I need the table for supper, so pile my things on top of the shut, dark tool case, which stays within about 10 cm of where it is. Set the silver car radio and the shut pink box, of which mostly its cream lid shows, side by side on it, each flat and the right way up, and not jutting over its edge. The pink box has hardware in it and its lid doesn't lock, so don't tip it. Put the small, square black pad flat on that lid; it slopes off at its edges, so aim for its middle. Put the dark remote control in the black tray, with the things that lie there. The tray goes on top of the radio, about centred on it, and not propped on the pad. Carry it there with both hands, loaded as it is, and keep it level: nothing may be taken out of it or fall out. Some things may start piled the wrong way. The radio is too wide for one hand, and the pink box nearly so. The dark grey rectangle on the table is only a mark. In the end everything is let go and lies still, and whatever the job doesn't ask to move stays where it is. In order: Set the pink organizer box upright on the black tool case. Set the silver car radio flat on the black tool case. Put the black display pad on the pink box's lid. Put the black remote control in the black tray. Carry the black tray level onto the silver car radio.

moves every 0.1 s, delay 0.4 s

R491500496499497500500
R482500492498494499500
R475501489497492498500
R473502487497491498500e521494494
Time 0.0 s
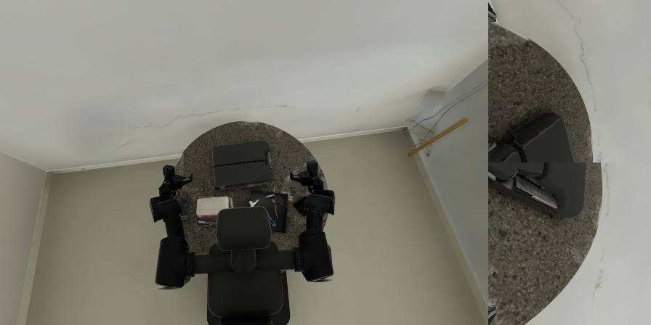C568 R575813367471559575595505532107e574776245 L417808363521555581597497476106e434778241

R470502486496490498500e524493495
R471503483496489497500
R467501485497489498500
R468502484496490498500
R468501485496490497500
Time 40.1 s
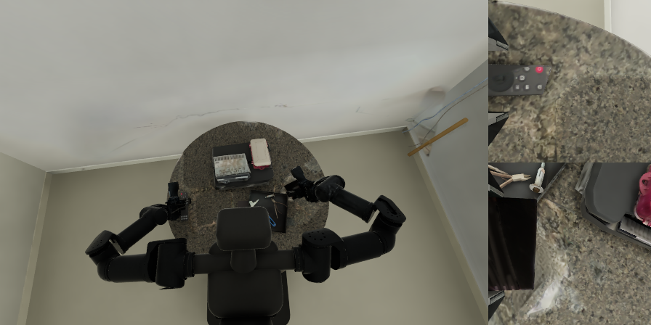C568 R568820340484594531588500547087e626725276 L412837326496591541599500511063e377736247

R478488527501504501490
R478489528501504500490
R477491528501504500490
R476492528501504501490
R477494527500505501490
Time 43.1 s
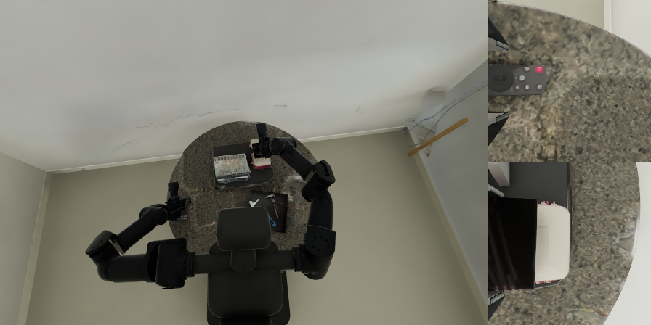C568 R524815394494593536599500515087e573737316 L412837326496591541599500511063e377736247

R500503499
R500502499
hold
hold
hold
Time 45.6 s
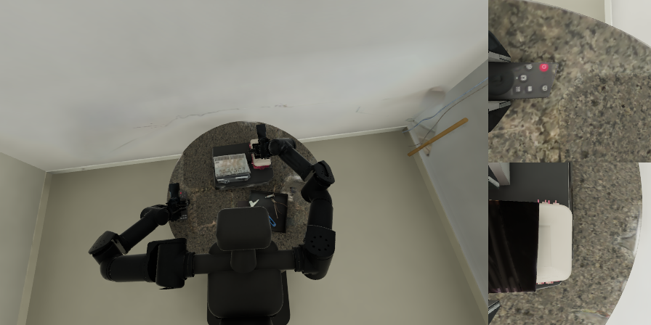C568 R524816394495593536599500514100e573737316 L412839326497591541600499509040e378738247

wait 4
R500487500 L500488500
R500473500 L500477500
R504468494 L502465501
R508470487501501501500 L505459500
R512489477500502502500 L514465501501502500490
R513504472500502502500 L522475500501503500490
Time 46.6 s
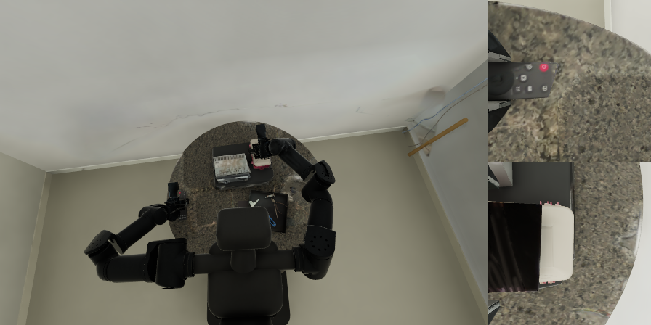C568 R523812393496594535599499514100e576737315 L412833325497591540600500509040e376733247

R515513468500502501488 L531487498500504500490
R514513468500502502488 L534494501501504500490
R514513468499503502483 L538500500501504499490
R515513469499503501489 L537504499500504499490
R514513469500502501485 L537505499500505498490
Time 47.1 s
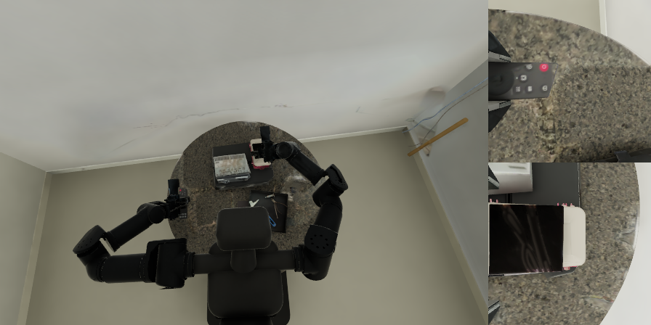C568 R528806382495593537599500511097e588740309 L419819324496592540600501506040e374728248

R514512469500502501490 L537504500501504499490
R514512468500502501485 L536504499501504499490
R514512469500502501489 L538504498500504498490
R515513468500502501485 L536504499500504499490
R515512469500503501490 L537505499500504499490
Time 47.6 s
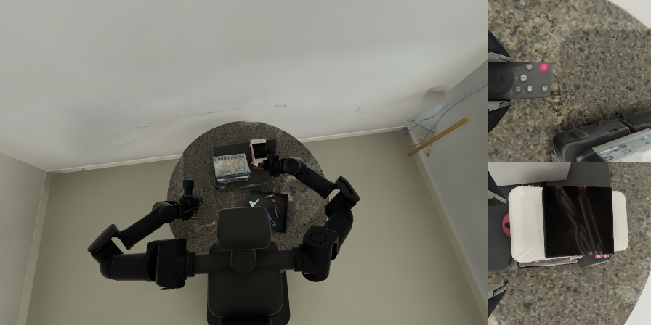C568 R535812367494593537600503507072e600745297 L437821324499591540600501499040e380740250

R514512468499503501485 L536505499500504500490
R514512469499502501489 L537505499501504500490
R514512469500502500485 L537505499501504499490
R515512469500502500490 L536505498500504499490
R513513467500502501486 L536505498500504499490
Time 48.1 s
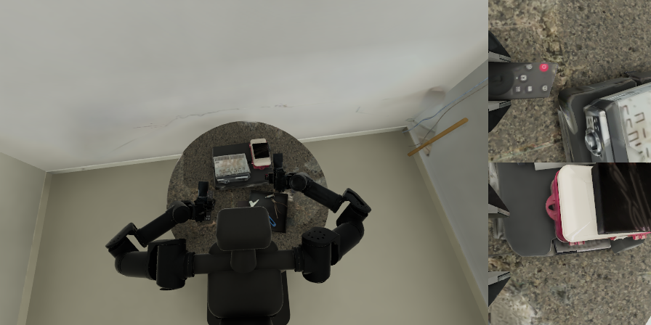C568 R541818352494592538600505503051e610746284 L455824322503592540600501492040e389752254

R514514467500502501490 L536504498500504499490
R514514465499501501490 L536505498500504500490
R515513466499502500495 L536505499500504500490
R514513466 L537505498500504499490
R513514465499502501500 L536504499500504500490
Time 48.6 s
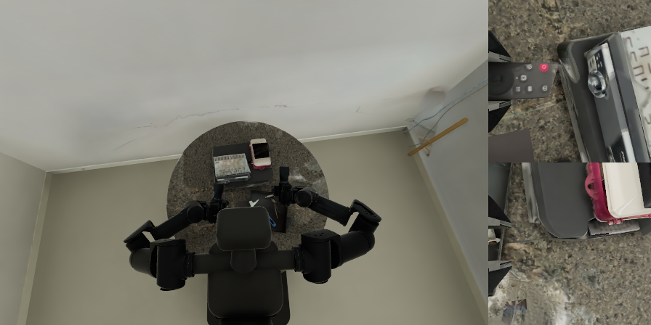C568 R548823338494591541600507499029e618743273 L473826321506591540599500485040e400762258

R514513466 L536505498500505500490
R514514465499502500500 L536504499501505499490
R513513467 L536505498500504500490
R513513467499502501500 L536505497500504500490
R512511472 L537504498500504500490
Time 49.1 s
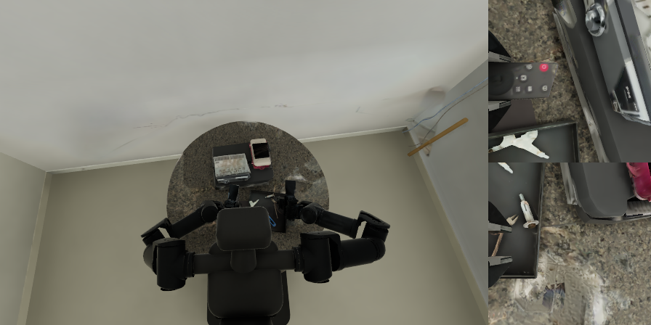C568 R554829322494591541600508495025e624738264 L490829320509592539598500478040e413769262

R511510473 L536505498500504500490
R506505485 L536505498501504499490
R502502494 L533505497500504500490
L521503498
L515507501501502500490
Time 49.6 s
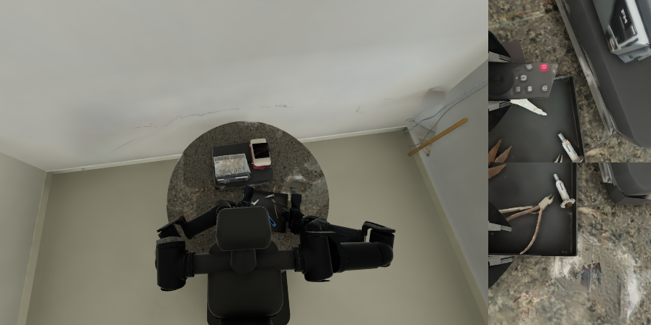C568 R560834309495590542599509493025e627734258 L508832319511592539596500472040e426773266

L512513501
L513513499500502500490
L510510500e505498509
L505508501e501497509
L502508502
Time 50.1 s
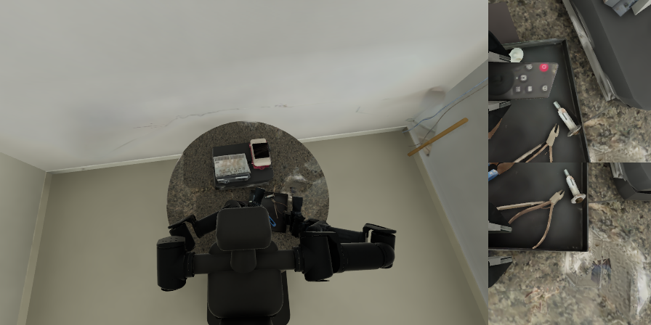C568 R561834307495591541599509493025e627733257 L518836318513591539595500468040e435774269

L500508501
L500507501
L501506501
L502507501
L502505501
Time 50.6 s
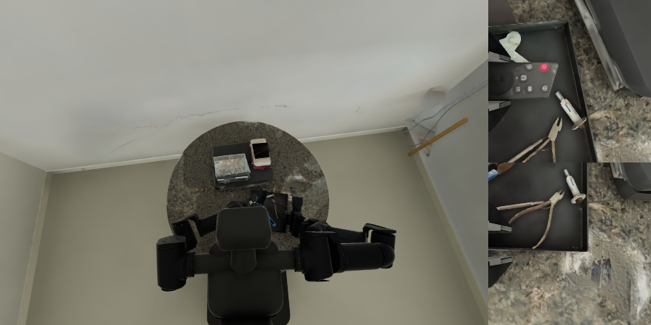C568 R561835307495591541599509493025e627733257 L521841317513591538594500466040e437773271

L502502500500500500514e499498506
L502500501500500500512e499498506
L500500502501501500509
hold
hold
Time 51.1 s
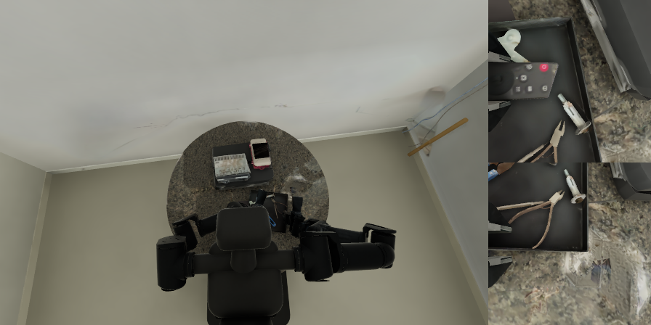C568 R561834307495591541599509493025e627733257 L521844317514592538594500467041e437773271

hold
hold
hold
hold
hold
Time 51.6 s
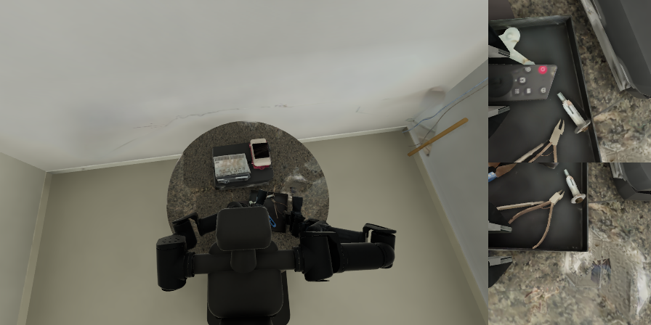C568 R561834307495591541599509493025e627733257 L521844318514591538594500466050e437773272

hold
L499488500
L499476500
L494471502500497498495
L487472502500495497495
L481486500499493497476
L481498499499493497478
L482504497498494497485
L488503497499496498500
L490503498499496499500
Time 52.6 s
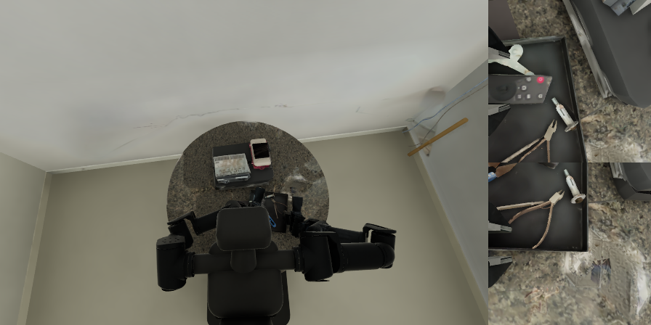C568 R561834307495591541599509493025e627733257 L517832318515591539596497472040e431772271

L492503498499497498500
L492504499499497498500e491498497
L492503499
L493503498500498499500
L493502500500497499500
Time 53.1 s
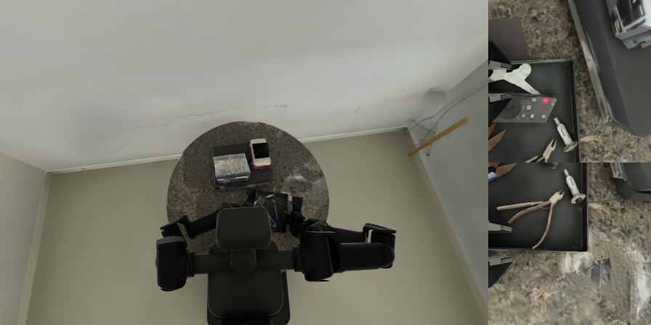C568 R561834307495591541599509493025e627733257 L510833317515591539598492479025e425772267

L494503498
L497501499
hold
hold
hold
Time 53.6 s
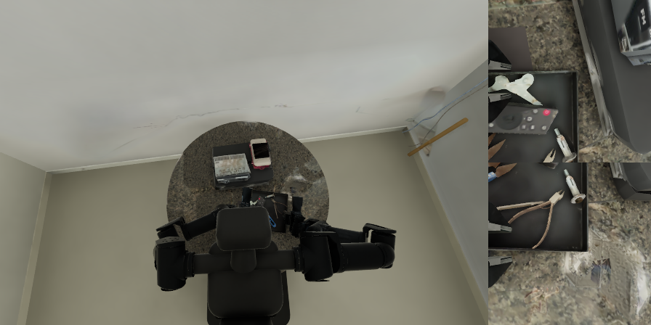C568 R561834307495591541599509493025e627734257 L507834317515591539598491483025e422772265

hold
R501511499500501500500 L497512499
R503521499 L495522500
R501522497 L494525498
R500519496 L497521498
R499511497499500501475 L500512498500500500474
R500505497499500500475 L501504498500500500474
R500502498500500500487 L501500498500500500485
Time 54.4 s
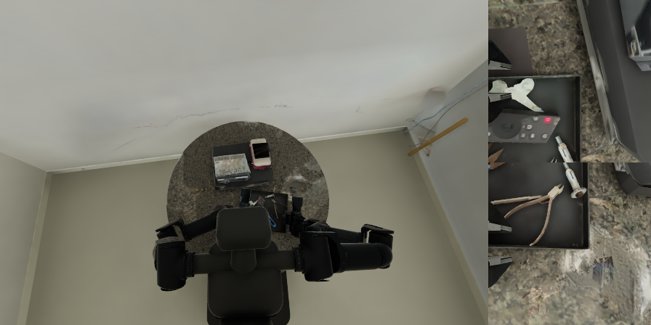C568 R561839308495591542599509492025e626736257 L506839318516591539598490484025e422772264

R501502498 L500501499
R501502498
R501502498
R501494498 L500492500
R501485498 L500484500
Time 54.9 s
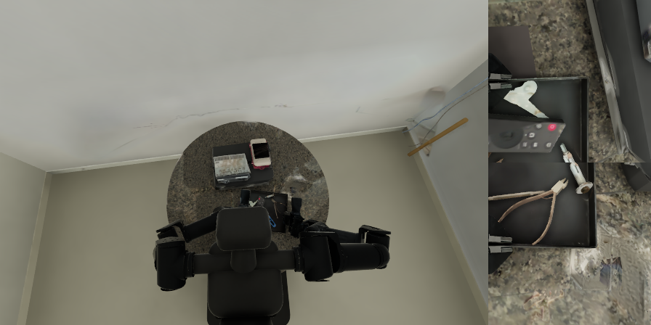C568 R561842308494591542599510492004e625737257 L505843317515591539598490484004e422772264

R501479499 L500478501
R501477501 L500476503
R501485502 L500484504
R501494503 L500493505
R500498502 L499498503
R500499502 L499498503
R500499502 L499498503
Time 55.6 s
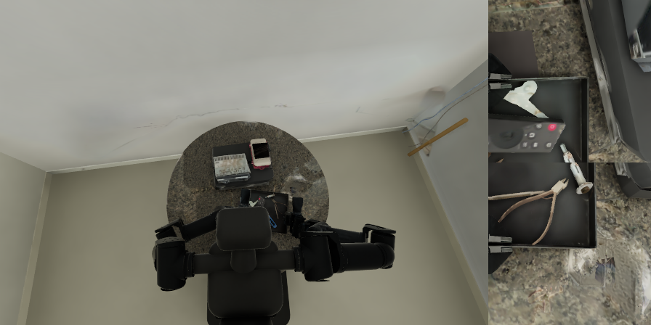C568 R561835306494591541599510492004e627734257 L506836316515591538598491484004e421772264

R500499502 L499498503
L500498503
L500499502
hold
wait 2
R495490501 L494490501
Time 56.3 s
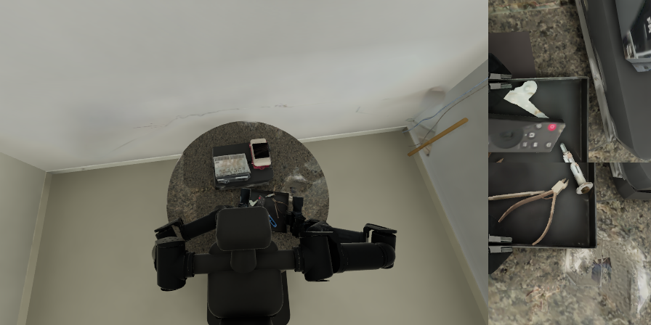C568 R561834307494591541599510492004e628733257 L506835317515591539598490484004e420771264

R489481502 L488480501500499500496
R484474505500498500497 L483474503
R483471506 L481472502500498500496
R482469507501497500497 L481470503
R482469507501497500497 L481470503501498500496
R482470507 L480470503501498500496
R481470508501498500497 L480471503501498500496
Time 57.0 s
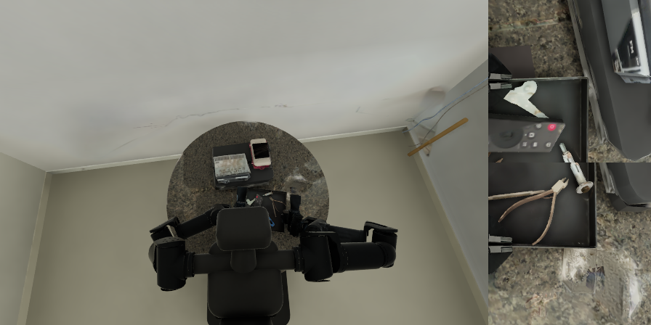C568 R555825308494591540599509493004e628732259 L500825317515591538598490485004e415769264

R480472512501497500497 L479473507501497500496
R479473515501497501497 L478474510500497500496
R479477522501497501497 L478478515501497501496
R479480526502496500497 L478482520501496501496e482482513
R480485531502496500497 L479488523501496501496e483481515
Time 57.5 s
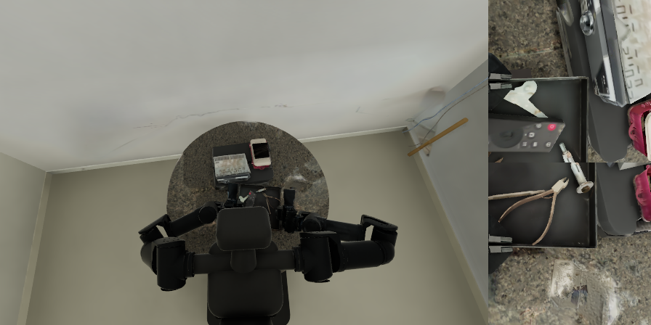C568 R546810311493591540600509497004e626733263 L490810317514591539599490489004e406764265

R481489533502497501497 L479491525501497501496
R483493535501497501497 L481496525501497501496
R484495536501497500497 L482498527501496501496
R484496537502497500497 L483500527500496500496
R484497536502497501497 L482500527500496500496e493486513
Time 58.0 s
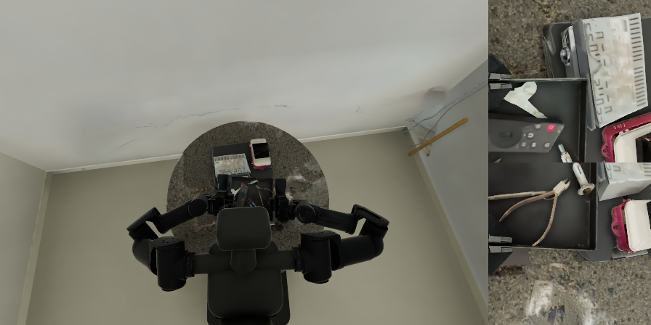C568 R537803320491591539600509502004e621740270 L481802325512591540599490494004e399758269

R484497535501497501497e483501528 L482500526500496501496e493485513
R484497534501497500497e483499529 L482500526500497501496
R485497535501496499497 L483500526500497501496
R484497535501496500497 L483500526500496501496
R484497535501497500497 L483499527500496501496
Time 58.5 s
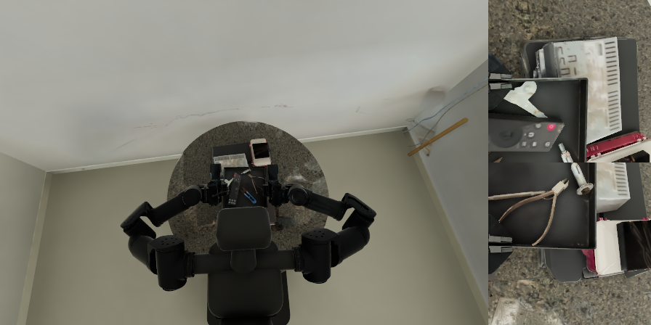C568 R528801339488591539599510508004e611745283 L472801339509591541599489500004e396752274

R485497534501497500497 L483500527500496500496
R485497534501497500497 L483500527500496500496e499489512
R485498534501497500497 L483499526500496501496e499489513
R484499533500497500497 L482500526500497501496
R485500531500497499497 L484503525500497501496
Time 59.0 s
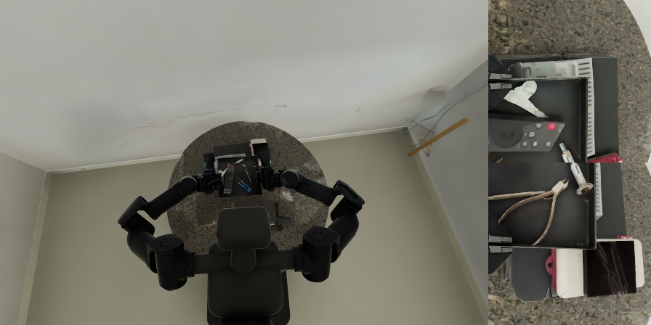C568 R521801353486591539599510514004e602745295 L465801351507591541599490505004e395748279

R491500520 L490503516
R495508513 L494510509
R496516510500499500497 L495517507499499500496
R497517508 L495519505
R498511506 L496514503
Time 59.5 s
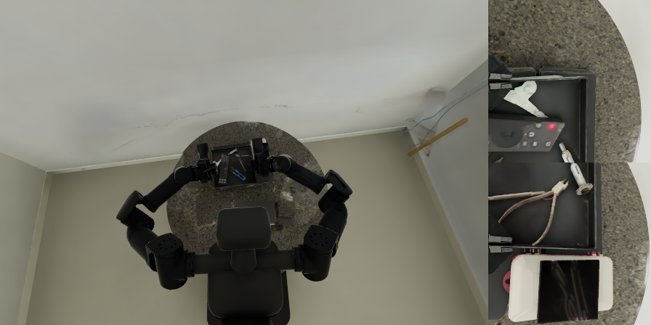C568 R513801369484591538598510519004e591743305 L457801363505591542599490511004e396745284

R499510503498499499497 L498512501498499500496
R501510502 L499512499497499500496
R501509501498499499497 L499511499497500500496
R501508501 L499510499
R501507501498500499497 L499509500497500500496
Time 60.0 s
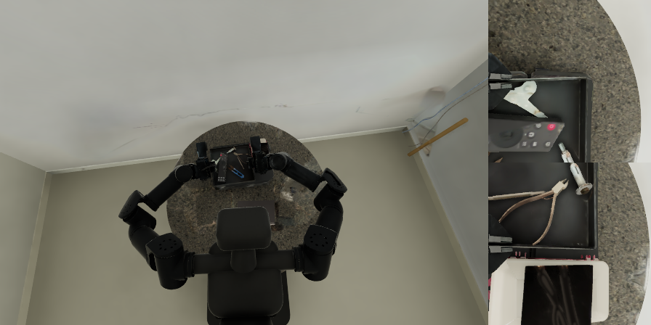C568 R511807373483592537598510520004e586744307 L455807367505591541599490512004e398745285

R501508500 L499510500497500500496
R501506501 L499508500
R500504501499500500517 L499505499499499501516
R501503500499500499517 L499504498499500501516
R500502499500499499513 L500503498499500500513
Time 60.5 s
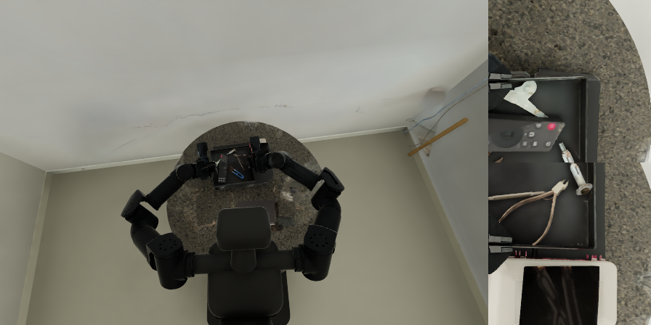C568 R511811373484593533597510520004e584743308 L455811367505593537599489512004e399746286

R497501497 L501503498
R497501497 L501503498
R499501498 L501503498
L501502498
hold
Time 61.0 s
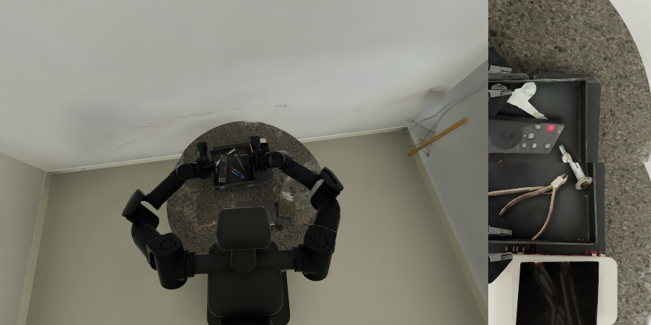C568 R512812374485593533598509519019e583743309 L455812367504593537599490513018e400746287

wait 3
R500488500 L500489500
R500476500 L500477500
R505467501 L494467500
R510465500 L489465498
R515475497 L484474495
R516484496 L484484494
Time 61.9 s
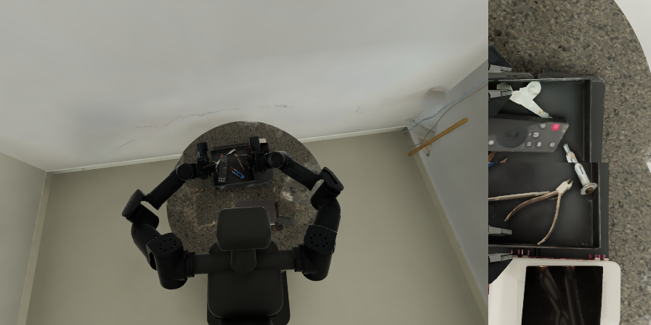C568 R511808372485594532597509521019e585743309 L456809366505594535599490513018e399745286

R516490495 L485491494
R511494496 L489494494
R509495497 L491495495
R508496497 L492496496
R508496497 L492496496
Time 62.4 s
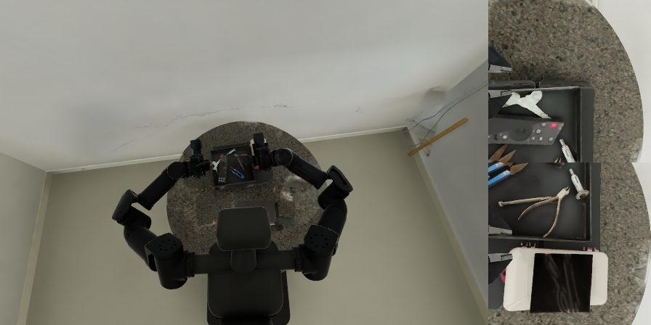C568 R517798370484593533597509521019e591740308 L450798364505593536599490513018e393741284

R507496497 L493496497
R507496498 L493496497
R507496498 L493496496e492491497
R505497498 L495497497e493491498
R502498499 L497497500
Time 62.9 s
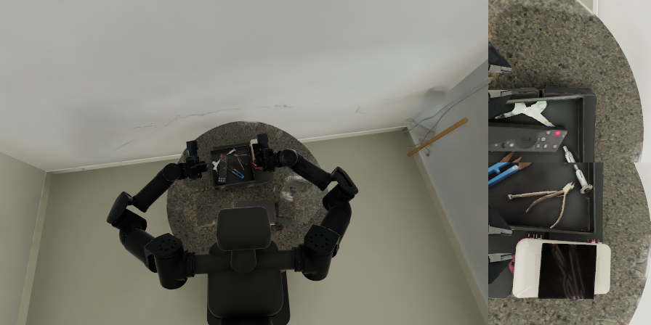C568 R521795368484593533597509521019e595739306 L446796361505593536599490513018e390739281

L499498501
L499498501
L499498501
L499498501
hold
